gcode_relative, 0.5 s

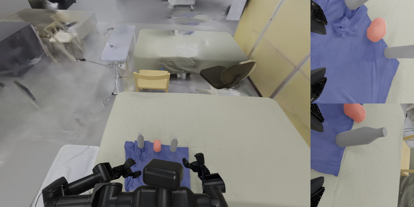R 410 -236 167, 79 24 -56, 28 -96 -1, 82. L 325 168 127, 45 -55 -70, -81 -58 -6, 65. Camera -118 47 1339, 68 0 -73, 2 -100 2

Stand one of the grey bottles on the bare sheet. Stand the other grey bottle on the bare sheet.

T1 G91 G1 X11.9 Y35.7 Z9.3 A-0.2 B-0.5 C0.7 S82.4
T2 G91 G1 X62.7 Y10.5 Z26.5 A-3.9 B-2.5 C16.5 S75.3
